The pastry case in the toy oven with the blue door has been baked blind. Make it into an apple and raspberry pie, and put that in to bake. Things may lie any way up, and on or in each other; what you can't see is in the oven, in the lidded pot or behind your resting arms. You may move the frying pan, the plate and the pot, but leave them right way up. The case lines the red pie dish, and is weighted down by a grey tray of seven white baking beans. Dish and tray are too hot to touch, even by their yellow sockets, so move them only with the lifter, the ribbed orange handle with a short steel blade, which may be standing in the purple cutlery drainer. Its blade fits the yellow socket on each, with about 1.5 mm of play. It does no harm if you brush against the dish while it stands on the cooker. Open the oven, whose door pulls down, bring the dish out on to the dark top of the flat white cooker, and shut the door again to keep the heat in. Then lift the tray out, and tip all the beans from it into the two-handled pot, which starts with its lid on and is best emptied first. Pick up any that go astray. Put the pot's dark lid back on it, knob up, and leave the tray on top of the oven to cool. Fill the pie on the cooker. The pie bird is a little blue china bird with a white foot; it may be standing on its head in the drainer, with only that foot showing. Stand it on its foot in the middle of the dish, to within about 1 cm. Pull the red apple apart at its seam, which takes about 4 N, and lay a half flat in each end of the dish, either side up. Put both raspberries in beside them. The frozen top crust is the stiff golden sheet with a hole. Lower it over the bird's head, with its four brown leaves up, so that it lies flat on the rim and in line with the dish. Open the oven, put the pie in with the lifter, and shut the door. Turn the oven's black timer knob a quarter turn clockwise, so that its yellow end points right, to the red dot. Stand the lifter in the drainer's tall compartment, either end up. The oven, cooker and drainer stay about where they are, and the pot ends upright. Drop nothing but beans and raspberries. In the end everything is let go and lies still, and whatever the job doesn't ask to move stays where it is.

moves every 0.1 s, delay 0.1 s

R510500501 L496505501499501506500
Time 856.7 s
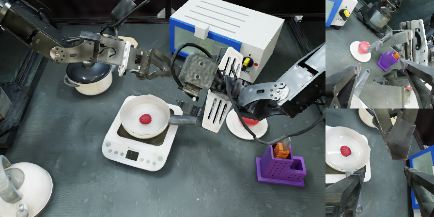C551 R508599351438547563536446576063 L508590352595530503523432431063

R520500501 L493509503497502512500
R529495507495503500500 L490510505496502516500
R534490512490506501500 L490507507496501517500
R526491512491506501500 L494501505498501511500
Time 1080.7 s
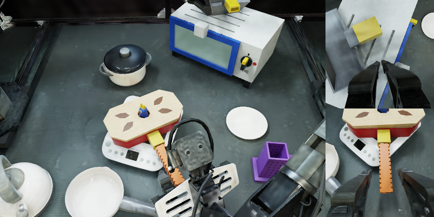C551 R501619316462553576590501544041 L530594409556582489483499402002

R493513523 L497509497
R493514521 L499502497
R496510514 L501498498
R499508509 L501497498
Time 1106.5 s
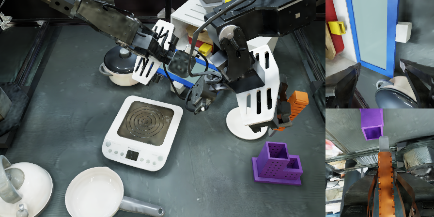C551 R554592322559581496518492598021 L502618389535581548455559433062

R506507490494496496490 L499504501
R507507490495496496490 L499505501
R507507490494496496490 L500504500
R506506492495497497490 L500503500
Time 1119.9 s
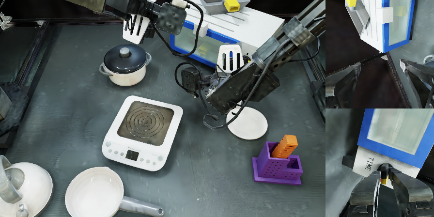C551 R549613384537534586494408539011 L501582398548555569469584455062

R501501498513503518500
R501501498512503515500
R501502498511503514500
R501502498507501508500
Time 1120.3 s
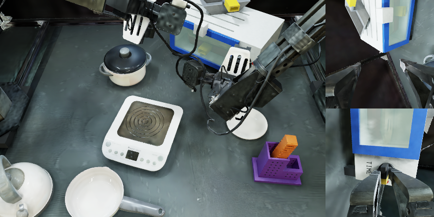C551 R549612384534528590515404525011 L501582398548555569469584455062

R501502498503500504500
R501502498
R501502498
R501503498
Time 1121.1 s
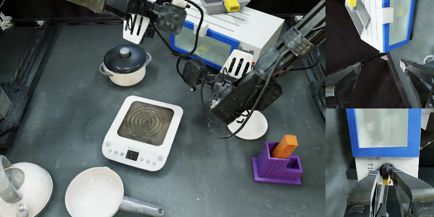C551 R549613384533527591520404521021 L501582398548555569469584455062

R502499498
R500498498
hold
hold
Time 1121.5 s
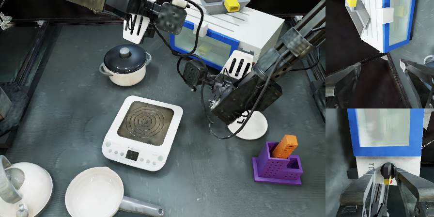C551 R549613384533527590520404521028 L501582398548555569469584455062

hold
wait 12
R497498493
R494496485
R493490483
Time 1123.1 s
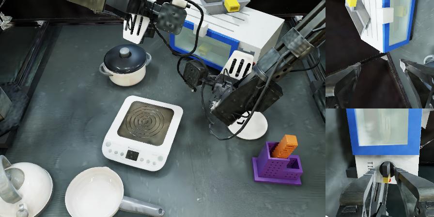C551 R549613383534526591520404520028 L501582398548555569469584455062

R494488486
R496487490
R497489493
R497490496
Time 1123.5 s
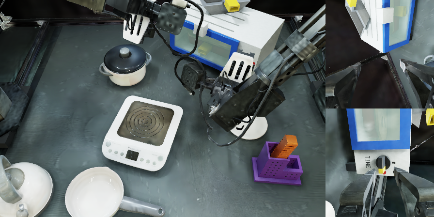C551 R547609379533525591519404520028 L501582398548555569469584455062

R498490498
R498489499
R498489499
R498489499
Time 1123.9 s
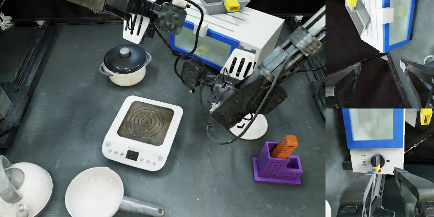C551 R547606378534525591519404520028 L501582398548555569469584455062

R498491499
R498494500
R497496500
R498497500
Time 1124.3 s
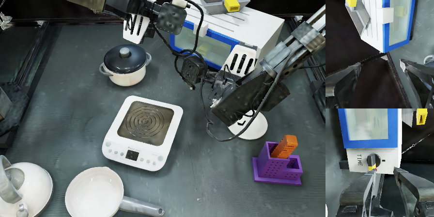C551 R547604378534526591519404520028 L501582398548555569469584455062

R498498500
R498498500
hold
hold
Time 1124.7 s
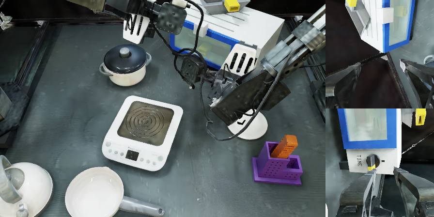C551 R547604378533526591520404520028 L501582398548555569469584455062

hold
hold
hold
hold
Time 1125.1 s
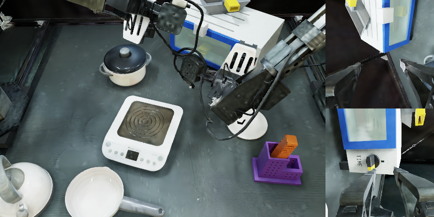C551 R547604378533526591520404520028 L501582398548555569469584455062

hold
hold
hold
hold
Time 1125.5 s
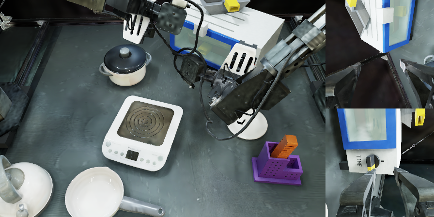C551 R547604378533526591520404520028 L501582398548555569469584455062

hold
hold
hold
hold
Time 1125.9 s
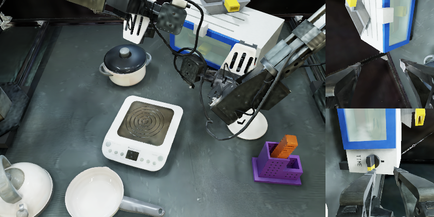C551 R547604378533526591520404520028 L501582398548555569469584455062

done
